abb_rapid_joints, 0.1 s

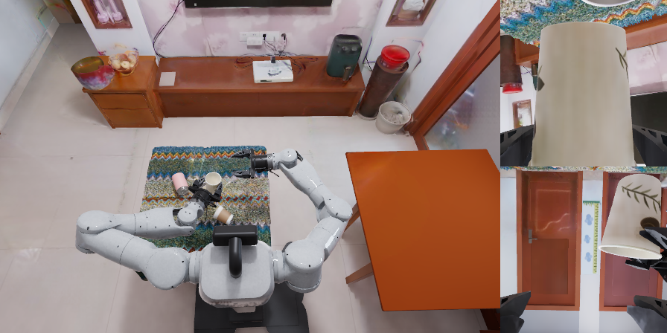R joints -32 -52 23 -73 -120 3 -59, 482 34 294, 0 99 -13, -100 0 0, 77. L joints -17 -22 55 -138 106 10 -50, 423 128 245, 89 -31 -35, 37 92 12, 67. Camera -163 -47 1362, 51 0 -86, -1 -100 -1
T_ROB_R: MoveAbsJ [-31.8,-52.5,22.6,-73.1,-119.8,3.3,-58.9], vmax, fine, tool0;
T_ROB_R: g_MoveTo 76.9;
T_ROB_L: MoveAbsJ [-16.7,-21.7,54.9,-138.1,106.4,10.4,-49.5], vmax, fine, tool0;
T_ROB_L: g_MoveTo 66.8;

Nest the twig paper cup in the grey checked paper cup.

T_ROB_R: g_MoveTo 78.8;
T_ROB_L: MoveAbsJ [-8.6,-20.3,54.1,-133.1,114.4,20.1,-50.3], vmax, fine, tool0;
T_ROB_L: g_MoveTo 65.2;
